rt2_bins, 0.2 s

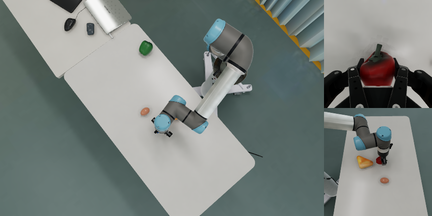R 532 356 44, -1 0 -100, 63 -77 0, 55. Camera 563 480 1413, -4 -18 -98, -99 14 1

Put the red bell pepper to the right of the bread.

0 128 128 128 128 128 128 211
